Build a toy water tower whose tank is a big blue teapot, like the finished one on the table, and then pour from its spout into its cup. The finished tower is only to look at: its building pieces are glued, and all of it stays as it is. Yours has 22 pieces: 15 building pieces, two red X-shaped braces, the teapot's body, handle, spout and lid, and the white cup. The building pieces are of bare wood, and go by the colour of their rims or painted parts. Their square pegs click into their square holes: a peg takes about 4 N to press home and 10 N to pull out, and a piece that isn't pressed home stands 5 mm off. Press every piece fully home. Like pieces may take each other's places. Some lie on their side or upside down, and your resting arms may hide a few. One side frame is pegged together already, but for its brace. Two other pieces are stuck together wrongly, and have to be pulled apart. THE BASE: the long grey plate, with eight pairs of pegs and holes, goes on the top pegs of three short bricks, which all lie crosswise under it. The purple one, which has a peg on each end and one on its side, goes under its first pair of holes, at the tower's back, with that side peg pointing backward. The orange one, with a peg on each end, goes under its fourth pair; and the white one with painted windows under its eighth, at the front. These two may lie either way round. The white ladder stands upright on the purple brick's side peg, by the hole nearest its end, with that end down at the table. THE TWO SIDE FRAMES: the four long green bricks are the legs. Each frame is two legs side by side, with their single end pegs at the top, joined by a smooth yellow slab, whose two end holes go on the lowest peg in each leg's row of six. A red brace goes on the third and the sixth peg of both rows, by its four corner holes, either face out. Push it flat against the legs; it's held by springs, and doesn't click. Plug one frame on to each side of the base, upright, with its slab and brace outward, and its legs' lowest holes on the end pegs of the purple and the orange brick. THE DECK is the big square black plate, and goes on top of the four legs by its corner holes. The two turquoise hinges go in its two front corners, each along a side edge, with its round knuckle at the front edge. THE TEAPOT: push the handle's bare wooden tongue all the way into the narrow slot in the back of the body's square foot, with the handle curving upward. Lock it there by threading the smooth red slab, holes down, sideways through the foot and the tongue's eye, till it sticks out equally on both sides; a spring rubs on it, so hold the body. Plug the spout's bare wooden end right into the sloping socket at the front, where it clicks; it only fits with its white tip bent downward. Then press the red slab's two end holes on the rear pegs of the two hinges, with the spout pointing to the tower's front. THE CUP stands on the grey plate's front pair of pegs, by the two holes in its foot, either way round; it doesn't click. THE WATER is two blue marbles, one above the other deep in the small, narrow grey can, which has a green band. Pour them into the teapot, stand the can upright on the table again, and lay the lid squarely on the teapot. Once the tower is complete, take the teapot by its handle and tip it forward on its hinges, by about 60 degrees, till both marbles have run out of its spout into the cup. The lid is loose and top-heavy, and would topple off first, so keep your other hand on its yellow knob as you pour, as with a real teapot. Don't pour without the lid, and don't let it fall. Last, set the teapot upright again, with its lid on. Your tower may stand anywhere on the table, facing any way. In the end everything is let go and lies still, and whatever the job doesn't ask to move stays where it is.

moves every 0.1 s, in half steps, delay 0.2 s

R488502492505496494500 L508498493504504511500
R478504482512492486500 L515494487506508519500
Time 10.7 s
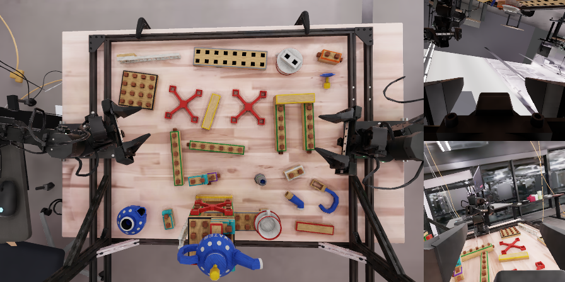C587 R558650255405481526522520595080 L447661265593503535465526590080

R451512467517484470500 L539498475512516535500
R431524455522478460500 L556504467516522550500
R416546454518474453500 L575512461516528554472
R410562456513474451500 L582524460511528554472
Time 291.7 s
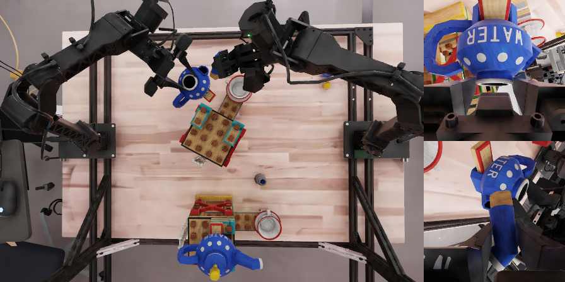C587 R495659303426567505439436454025 L478669292571551451565479573046

hold
hold
hold
R492498507506504505490
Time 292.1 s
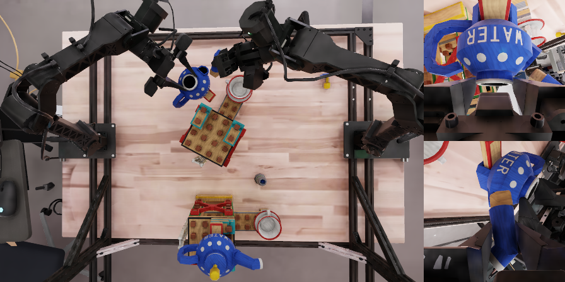C587 R495661305425566506440436451025 L478669292571551451565479573046

R483500516511508510490
R476510522514514516490
R472510524514518520490
R480512514511512514490
R487510503505506507490
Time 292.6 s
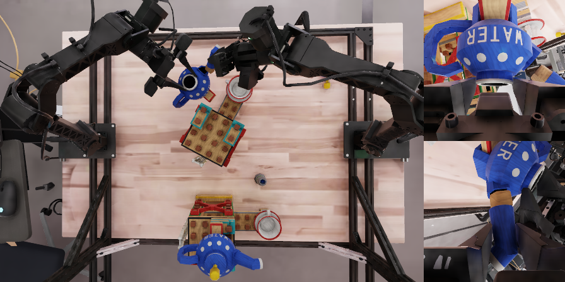C587 R491662308420559515443435450025 L478669292571551451565479573046

R496510498
R498508499
hold
hold
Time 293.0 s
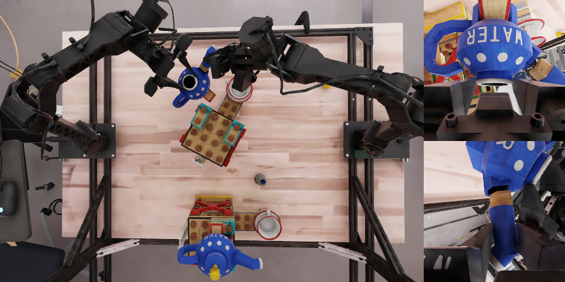C587 R489663308418553521444434450025 L478669292571551451565479573046

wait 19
R500500500502500501490
R498502499504498500490
hold
hold
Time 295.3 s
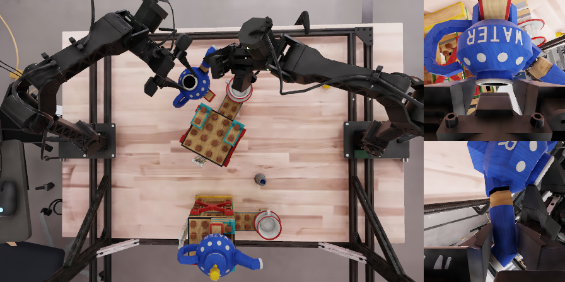C587 R489664309418553521444434450025 L478669292571551451565479573046

R497504496
R495508496
R495512493
R496512494
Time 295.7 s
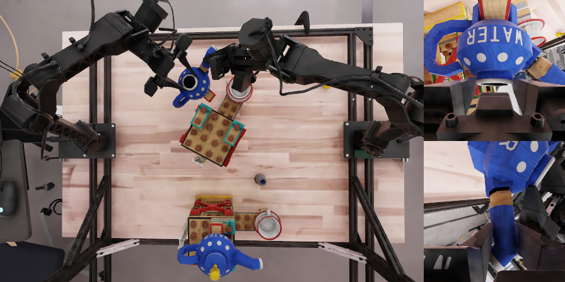C587 R489664308418553521444435448025 L478669292571551451565479573046

R497508496
R499506497
R501504498
R501504498
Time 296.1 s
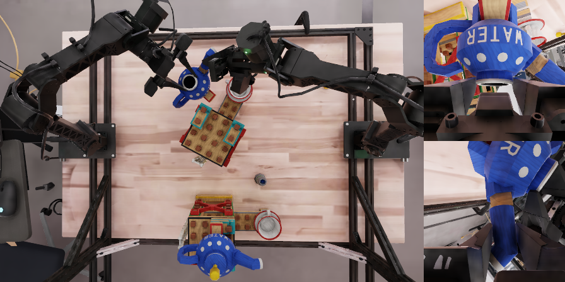C587 R488666308418553522444435449025 L478669292571551451565479573046

R499504497
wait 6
R497506496501500503490 L502498501501500498490
R496512494 L501496503
R496516489 L502496501501502498490
R496516489 L502494501502500496490
R497516492 L503496504
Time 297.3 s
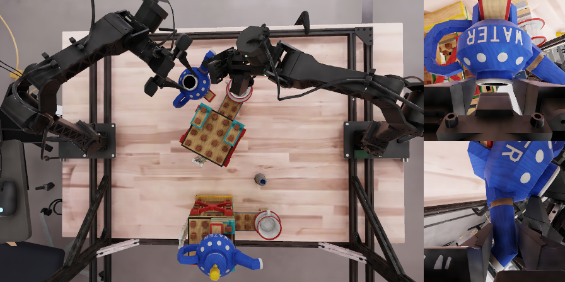C587 R488667307417552522445435448025 L478669292571551451565479573046

R497518492499498497490 L501496503
R497512492 L501494503
R498510495 L501496503502502496490
R499502497500500500490 L501500503501500498490
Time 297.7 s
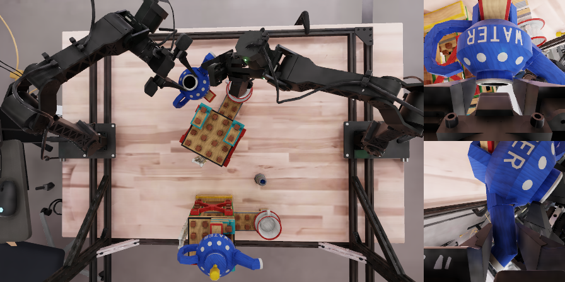C587 R487668306417551523445435448025 L478669292571551451565480573046

R498494504502502501490 L500504500499500502490
R499496502 L499502497
R500496500 L498500499
hold
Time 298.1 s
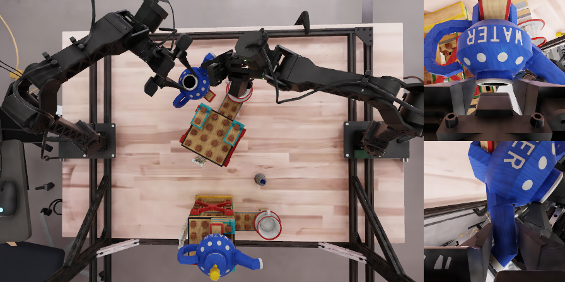C587 R487668306417551524445435448025 L478669292571551451565480573046

hold
hold
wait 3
R498498499501500503514
R500498500501500503514
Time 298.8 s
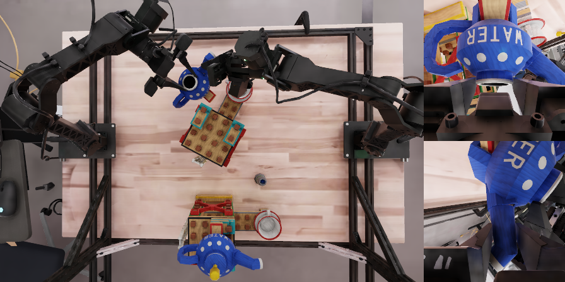C587 R487668306418552523445435448025 L478669292571551451565479573046

R500502500500500500512
hold
hold
hold
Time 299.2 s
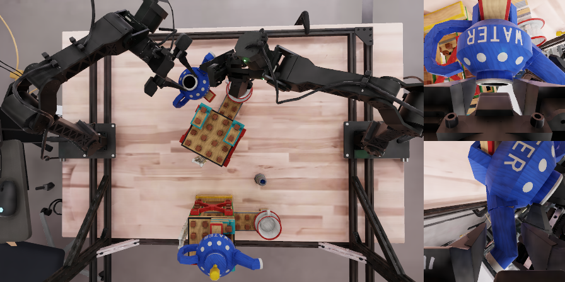C587 R487669306417551523445435448038 L478669292571551451565479573046

hold
R504500502
R505496498
R521482493
R537466489
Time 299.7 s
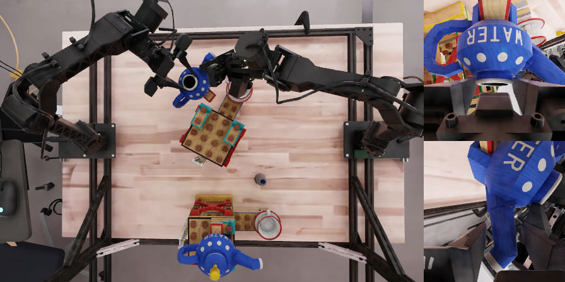C587 R487668306417551523445435448038 L478669292571551451565479573046

R537462489
R531464491
R519478494
R507492499
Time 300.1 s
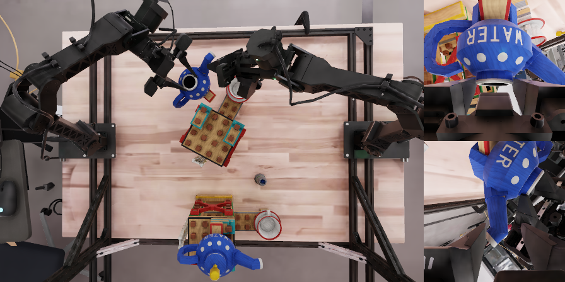C587 R493662304417551523445435448038 L478669292571551451565479573046

hold
hold
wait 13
R506496487482504505540
R513492478465508507540
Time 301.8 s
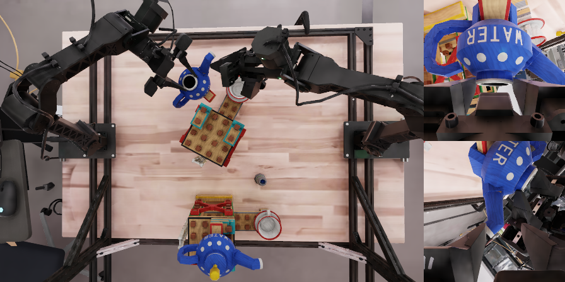C587 R495660304417551523445435448038 L478669292571551451565479573046

R525484459431516513529
R532478444410522516510
R541474435395526513500
R542474434393526510500
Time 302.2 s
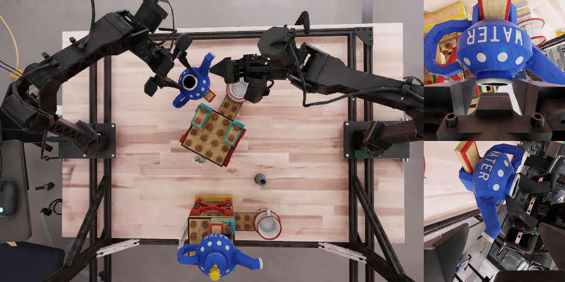C587 R498658298415552513447419476078 L478669292571551451565479573046

R545476431392526503500
R550478431390526497500
R552476430391524491500
R552476430391522486500
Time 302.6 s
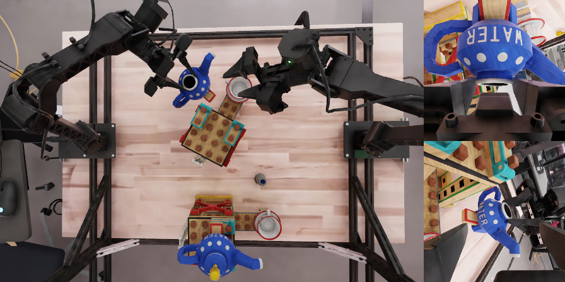C587 R507653285413549492453426548079 L478669292571551451565479573046

R549476437401520483500
R543480443413516482500
R527486467448510488500 L509476509501496503490
R515494483474504494500 L518452513502494505490
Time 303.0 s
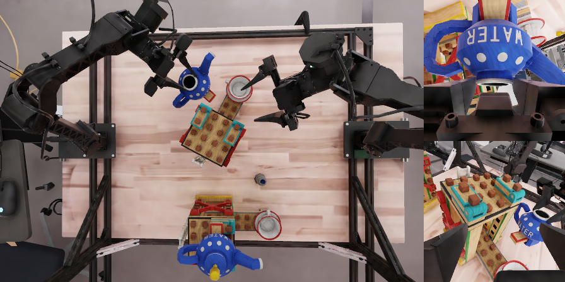C587 R517648271415545472461482590079 L478669292571551451565479573046

R505498494492500498500 L529408519502488510490
L533376519501484512490
L524356510502480510490
L517354497502478510490
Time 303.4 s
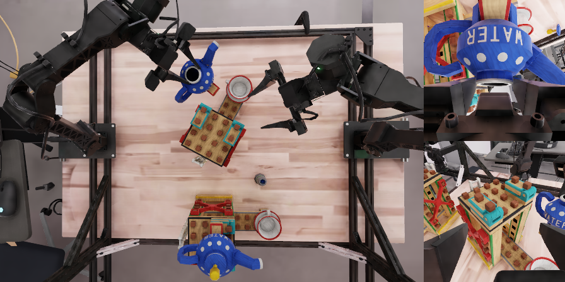C587 R519647268416543467464501593079 L482656295571555456562481576046

L505366480500478509490
L496374467499478506490
L512420435493484505490
L531458406488490505490
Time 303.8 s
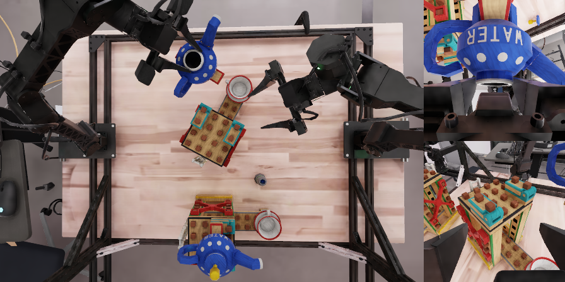C587 R519647268416543467464501593079 L485627294573559466552484584046

L543492381485496504490
L542504369483498503490
L532518384483500503490
L521526408484498501490
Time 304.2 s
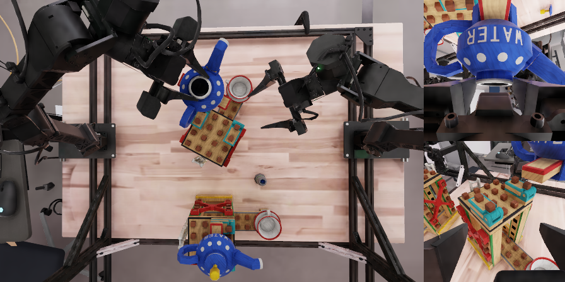C587 R519647268416543467464501593079 L491620273573559466547492588046

L510532452491498500490
L506534483
L500526500
L500514500
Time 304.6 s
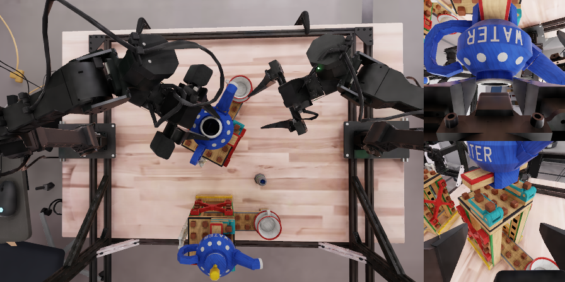C587 R519647268416543467464501593079 L495625257572557461547501588046

hold
hold
hold
hold
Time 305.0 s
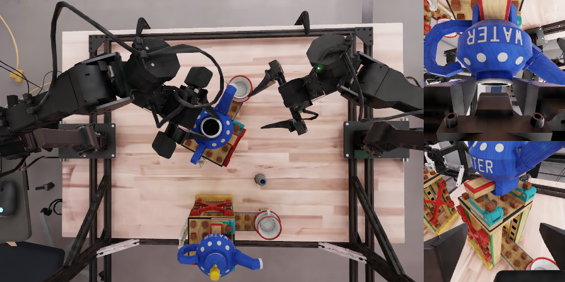C587 R519647268416543467464501593079 L495628257572557461547501588046

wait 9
L500504500
L497506501
L500510500
L499510502
L500510500
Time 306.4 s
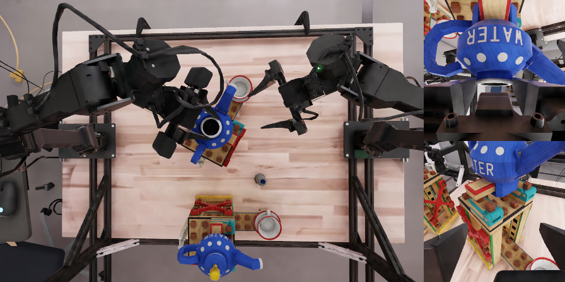C587 R519647268416543467464501593079 L495629257572557462546500589046

L503510499
L503510499
L500506500
hold
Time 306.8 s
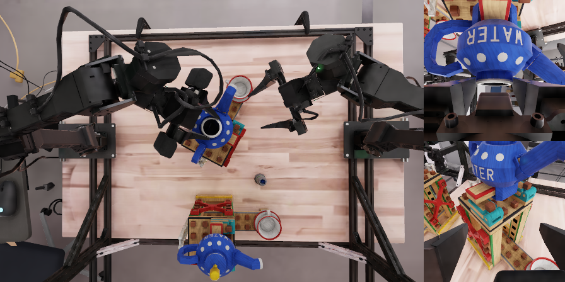C587 R519647268416543467464501593079 L495631257573557462546500589046

hold
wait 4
L500508500
L499514502501500503490
L499518502500500504490
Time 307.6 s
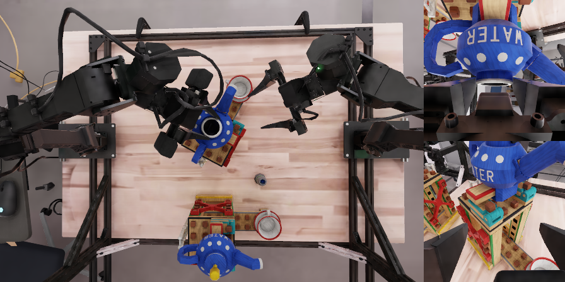C587 R519647268416543467464501593079 L495631257573557462547500589046

L501524503499500506490
L499526502499500506490
L497522501499498506490
L499516502
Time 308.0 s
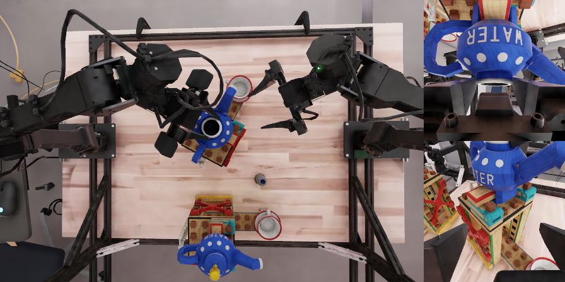C587 R519647268416543467464501593079 L495632257573557461547500588046

L501508503499500502490
L500498500501500498490
L503488499502500496490
L502492501
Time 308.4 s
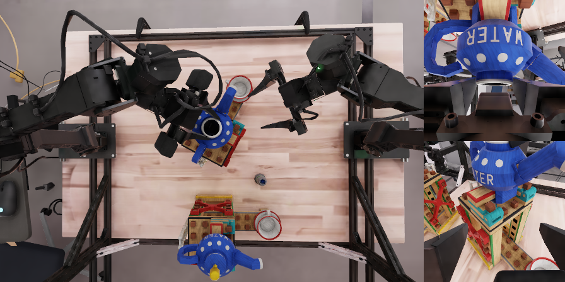C587 R519647268416543467464501593079 L495632257573556461547499588046

hold
hold
hold
hold
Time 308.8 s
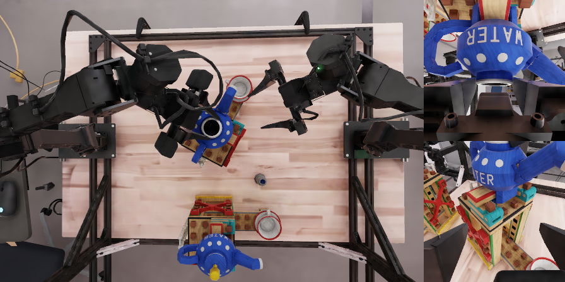C587 R519647268416543467464501593079 L495632257573557462547499588046

hold
L500500500500500500514
L500498500500500500514
L501498498500500500511
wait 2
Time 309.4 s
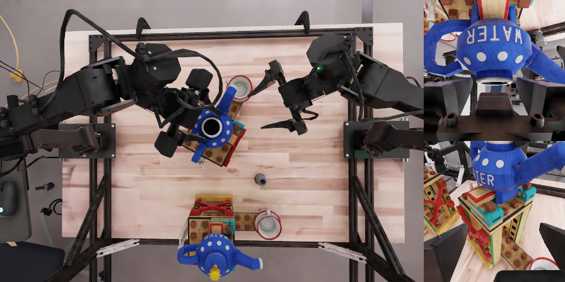C587 R519647268416543467464501593079 L495632258573557462547499588057

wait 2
L497498501
L497494501
L489476508
L479454512
L474450512
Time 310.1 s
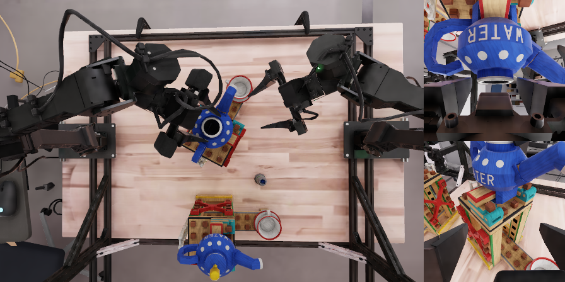C587 R519647268416543467464501593079 L495631258573557462547499588058

L477458511
L488476507
L495492502
hold
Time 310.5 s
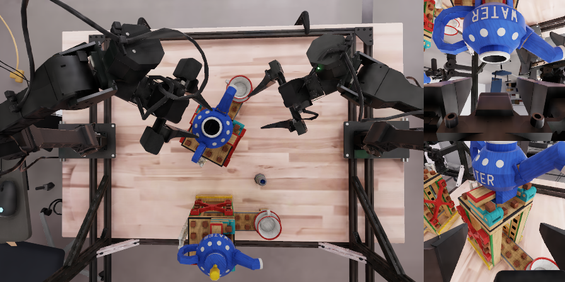C587 R519647268416543467464501593079 L490622260573557462547499589058

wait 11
R495508487501510494500 L477506506496498503500
R493518474503518486500 L454514513496496505500
R493526456503536479460 L423530520494492504460
R498530445505550476460 L405546520494490504460
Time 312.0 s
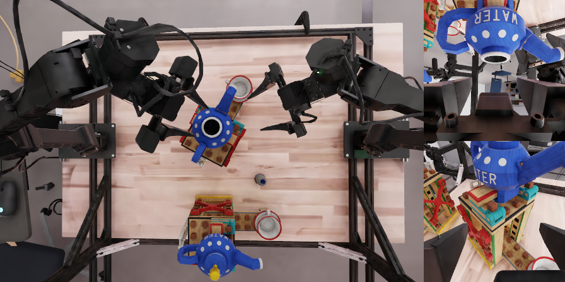C587 R519648266416545470467501594079 L487622261573557462546501589058

R511516445505560485460 L454568517495498496460
R524504452507562495460 L510582516497506487474
R521488461506560510464 L541576507500512487487
R512478470506560519480 L544556501501510489500
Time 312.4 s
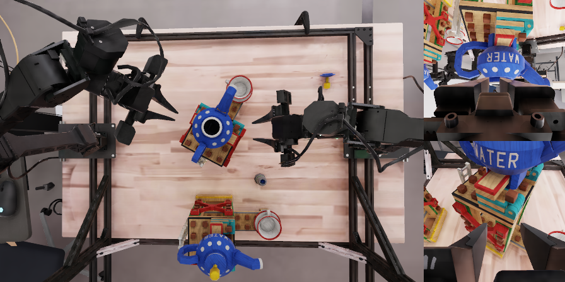C587 R520652255418557501500500600028 L475633265574555462543504590006

R470482483504554524500 L529526494501506494500
R433490487500548527500 L515508496
R435498497499530520500 L504500497
R453500499501516512500
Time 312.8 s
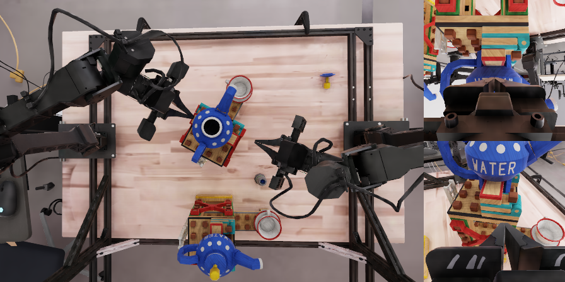C587 R518650250419547535539498592000 L482642265575550458548501588000

R476502504500506504500
R490500502
hold
hold
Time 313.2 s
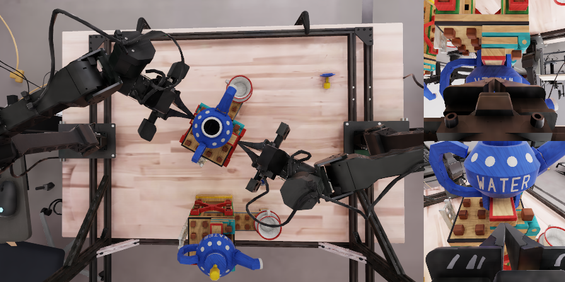C587 R509651249420541544548500587000 L483642265576550458548501588000

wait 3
R497498501 L501498498
R495498502 L504498497
R497498501 L504498495
R497502501 L506498496
L506500496
